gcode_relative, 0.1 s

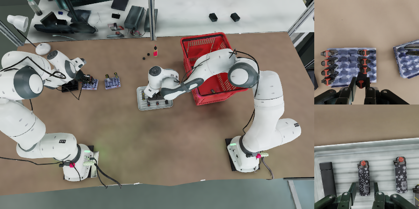R 387 4 17, 0 0 -100, -4 100 0, 36. L 516 509 76, 8 -18 -98, -9 -98 17, 20. Camera -175 15 1166, 41 -1 -91, -5 -100 -1

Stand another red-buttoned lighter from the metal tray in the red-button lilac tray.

T1 G91 G1 X0.0 Y0.0 Z0.0 A0.0 B0.0 C0.0 S36.4
T2 G91 G1 X-0.2 Y-0.2 Z-0.7 A0.0 B0.0 C0.0 S0.2
